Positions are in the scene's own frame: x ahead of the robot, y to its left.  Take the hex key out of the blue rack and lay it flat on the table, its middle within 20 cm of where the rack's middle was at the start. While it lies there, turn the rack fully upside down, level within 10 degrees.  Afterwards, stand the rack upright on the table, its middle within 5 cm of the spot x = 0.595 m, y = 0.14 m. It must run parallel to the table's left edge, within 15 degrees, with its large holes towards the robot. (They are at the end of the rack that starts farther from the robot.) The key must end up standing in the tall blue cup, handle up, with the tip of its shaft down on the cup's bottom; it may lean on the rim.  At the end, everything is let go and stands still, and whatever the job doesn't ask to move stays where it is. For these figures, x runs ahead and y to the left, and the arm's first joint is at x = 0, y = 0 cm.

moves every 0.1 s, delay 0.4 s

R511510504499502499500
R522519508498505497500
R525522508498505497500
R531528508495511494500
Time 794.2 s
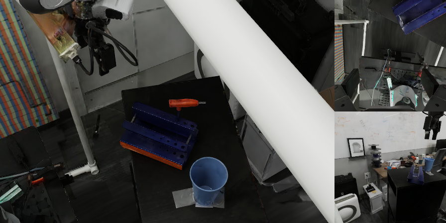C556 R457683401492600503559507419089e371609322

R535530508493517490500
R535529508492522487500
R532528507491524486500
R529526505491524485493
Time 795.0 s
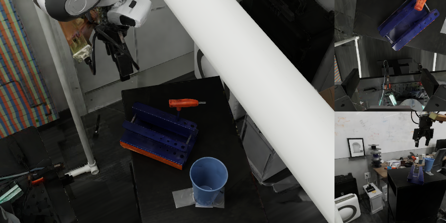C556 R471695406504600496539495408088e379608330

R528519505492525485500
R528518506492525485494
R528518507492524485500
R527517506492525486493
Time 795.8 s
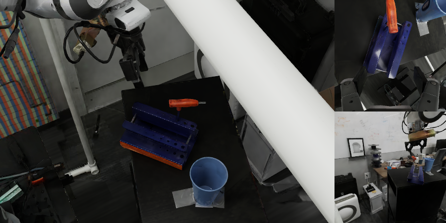C556 R484709408526592472487474404071e392608341

R521514505491525486500
R519513505491525486493
R518513505491525486500
R518513505491525486494
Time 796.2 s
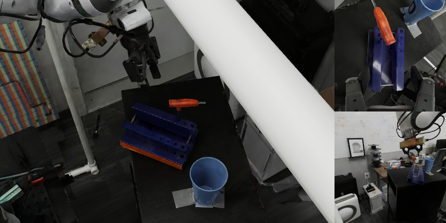C556 R490714409529586458461470413062e403611348

R518513504490526486500
R518512503490526486494
R517512503490525485500
R516511502490525485494
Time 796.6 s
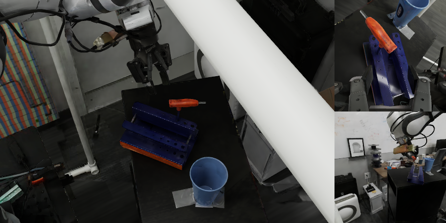C556 R494718409528578444437471428054e415617356

R515511502490525485500
R514510501490525485500
R514509502490525485500
R513509501490525486500
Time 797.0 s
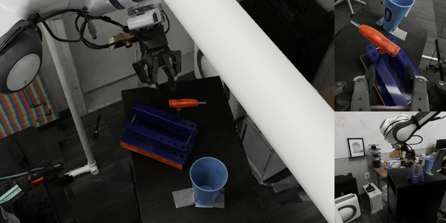C556 R498723409523569432418476448048e424625364

R511509501490525486500
R509509501492521489500
R506509502494517492500
R503508502496513494500
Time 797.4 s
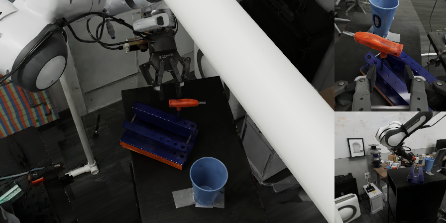C556 R501726408514560421405485471045e431635373

R501506501497511496500
R500505500497510496500
R499504499497509497500
R498502500498507498500
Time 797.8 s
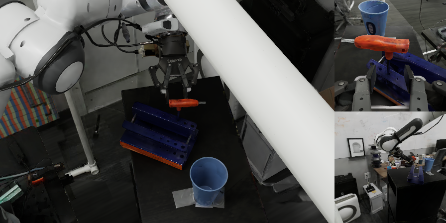C556 R505730407506553415401495490045e435646380

R497500501499505499500
R496498501499504500500
R495497501499503500500
R495497501499503500500
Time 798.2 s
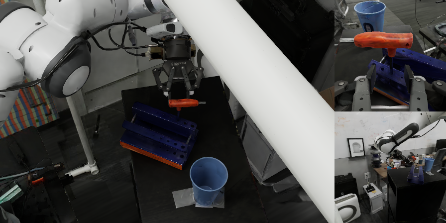C556 R506732406502551414400499497045e437651382

R494497500499503500500
R496498500
R498499500
hold
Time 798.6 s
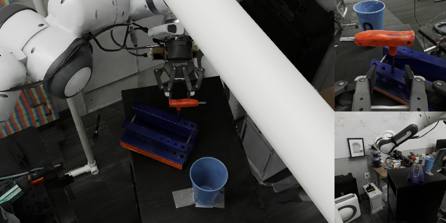C556 R507733407501551414400500498045e438652383

hold
hold
hold
hold
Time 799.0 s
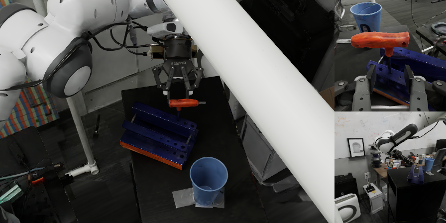C556 R505732407499550413400500501045e437653383

hold
R500504492
R500509484
R500512479
R500514476
R500511480
R500507485
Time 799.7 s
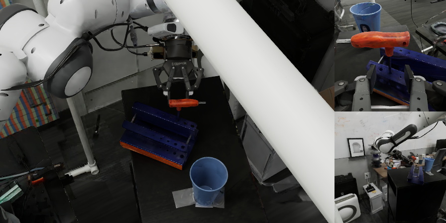C556 R505732406499550413400500501045e438653383

R499502490502499500460
R499500493503499500460
R499499495503498500460
R499499495503498500470
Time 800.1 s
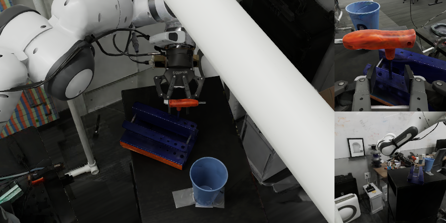C556 R506736402497548412400499503045e439653382

R499500495502498500480
R499500495502498500490
R499501494
R498501495
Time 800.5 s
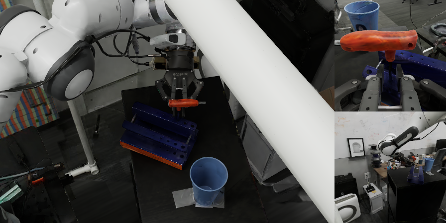C556 R506736401497548412400499503016e439652382

R498501495
R497501496
R497502498
R498502499
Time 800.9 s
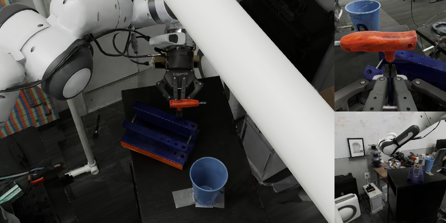C556 R506736401498550413400500502005e438650381

R499502501
R500494502
R500486502
R500472502
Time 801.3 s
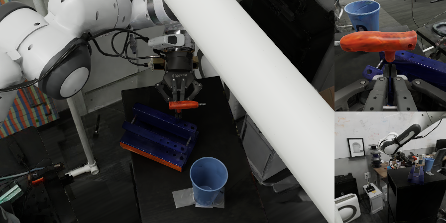C556 R506736399498550413400499501005e438649380

R500460502
R500448501
R500442502e484481498
R499440502e484483499
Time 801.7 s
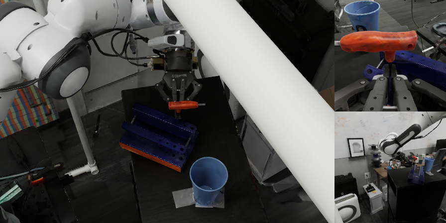C556 R505735399499550413400500501005e438648380

R499439503
R496444496505499503496
R494449489510498504496
R491458478517496505496
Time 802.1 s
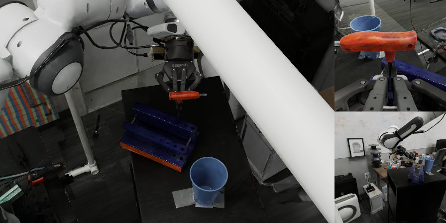C556 R506723399499551414400501502005e435643378

R489466470522495506496
R486473462525493507496
R483477458526493507496
R480482456527492506496
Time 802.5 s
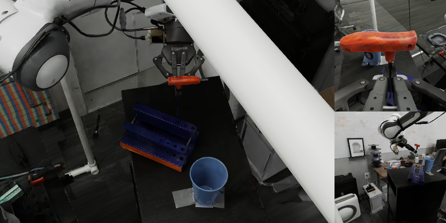C556 R505708398499555417400500501005e430635373

R478486456527492505496
R478491457527491505496
R479494458527491505496
R481498459527491504496
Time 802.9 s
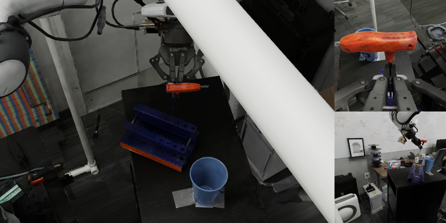C556 R503700389498574433400494497005e420620357

R483501461528492504496
R485507465528492504496
R487510469528491504496
R490516473528491503496
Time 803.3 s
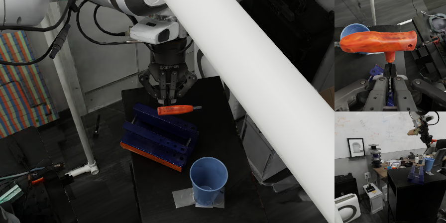C556 R497697376496589455401491490005e403610341

R492520477528491503496
R494526481528492503496
R496530484527492503496
R500535489526492502496
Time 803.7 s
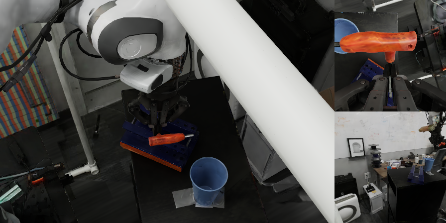C556 R492701364493598481402489482005e390608331

R503538492525492502496
R505530495519493501496
R509532497517494501496
R511535499516494501496
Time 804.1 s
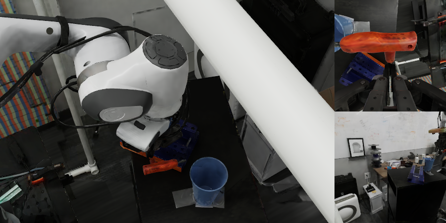C556 R488711358488599509404491475005e384608325

R513538500516494501496
R514543499513494500496
R516545499510495500496
R516547500508495500496
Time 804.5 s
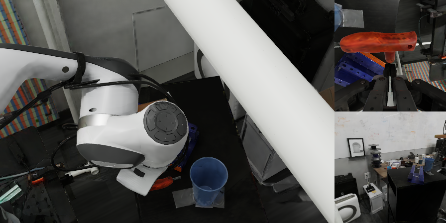C556 R485722355485594529405494469005e387608323

R517534501505496499496
R518535500503496499496
R518533500502496498496
R519532501502496498496
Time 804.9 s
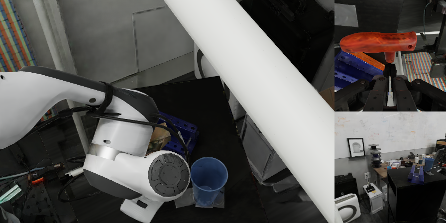C556 R484735355482589543406497467005e397608326

R519524500501496498496
R519521499500496498496
R521518500499497497496
R522515501499497497496
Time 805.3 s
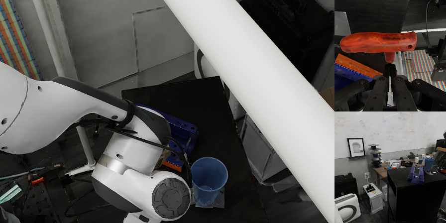C556 R483747355481586547406498466005e407610330

R522514501499497497496
R521512502500496497496
R521508502500496497496
R522507502500496497496
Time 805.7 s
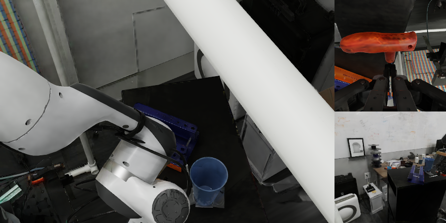C556 R483754355480586547406497466005e413612332

R522507503499496497496
R522508503499497497496
R521508503499497497496
R521506503500496498496
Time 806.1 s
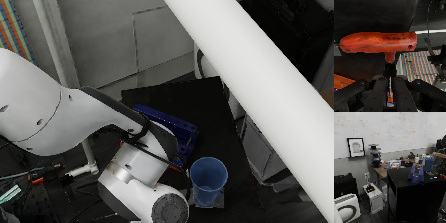C556 R482758354480586547406497466005e416613334

R521504503500496498496
R521501503500496497496
R521500504500496497496
R520499504500496497496
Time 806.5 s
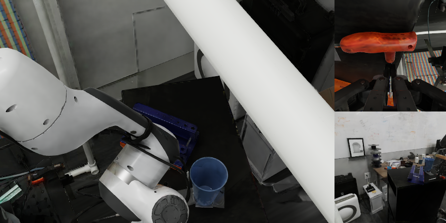C556 R483760354481586547406497466005e418614335

R520499504500497497496
R518500503500497498496
R514500503
R508500501
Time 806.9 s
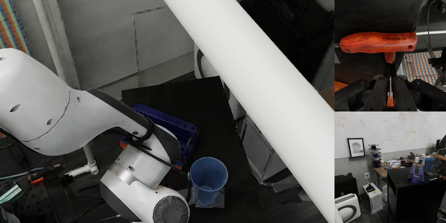C556 R483761354480586547406498465005e419614335

R503499501
R499498500
R497498500
R497498500
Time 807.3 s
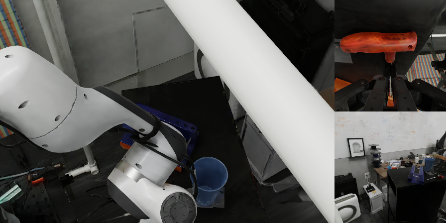C556 R488761355481587546407500463005e421615337

R497498499
R498498499
R499498498
R499498498
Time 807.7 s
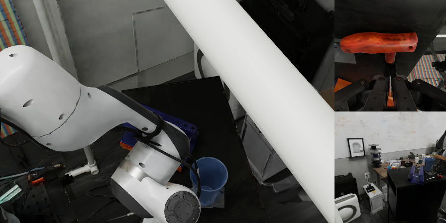C556 R488761355481587546407500462005e422616337

R499498499
hold
hold
hold
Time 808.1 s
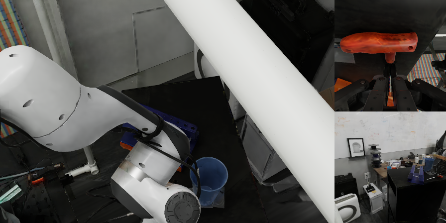C556 R488761355480587546407499462005e422616337

hold
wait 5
R498501499
hold
hold
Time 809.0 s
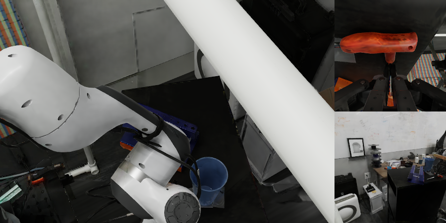C556 R488760355481586546407500462005e421615337

R500499499500500500524
R501498499500500500524
R501496500500500500521
R500495500500500500512
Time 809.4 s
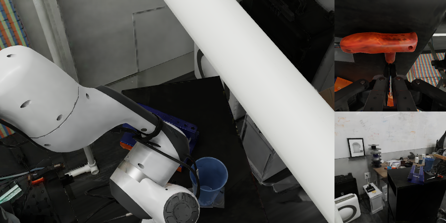C556 R488760355481586547407499463005e421615337

R500483501
R499471503
R500455512496495498500
R502443521493490495500
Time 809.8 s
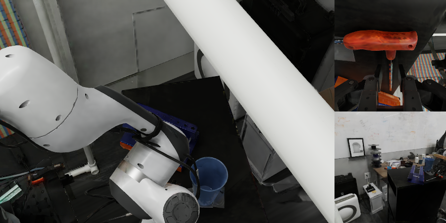C556 R488760355481586547407500463028e420615336

R503442535490485492507
R504447546489482491507
R504460550488482491512
R506471549488483492507
